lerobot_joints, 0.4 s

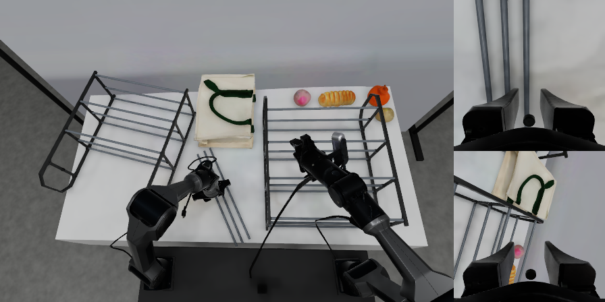R joints 24 75 -56 0 24 90, 337 -131 327, 70 37 -61, 55 27 79, 38. L joints -33 116 -56 5 36 -62, 268 144 41, -1 1 -100, -42 91 1, 26. Camera 18 7 1084, 38 8 -92, 2 -100 -8
{"right_j1.pos": 23.8, "right_j2.pos": 75.4, "right_j3.pos": -55.8, "right_j4.pos": 0.2, "right_j5.pos": 24.4, "right_j6.pos": 90.4, "right_grip.pos": 38, "left_j1.pos": -33.2, "left_j2.pos": 115.6, "left_j3.pos": -56.5, "left_j4.pos": 5.3, "left_j5.pos": 36.0, "left_j6.pos": -62.0, "left_grip.pos": 27}

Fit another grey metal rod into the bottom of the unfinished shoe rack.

{"right_j1.pos": 23.8, "right_j2.pos": 75.4, "right_j3.pos": -55.8, "right_j4.pos": 0.2, "right_j5.pos": 24.4, "right_j6.pos": 89.9, "right_grip.pos": 39, "left_j1.pos": -33.2, "left_j2.pos": 118.7, "left_j3.pos": -56.3, "left_j4.pos": 5.6, "left_j5.pos": 33.0, "left_j6.pos": -62.3, "left_grip.pos": 26}
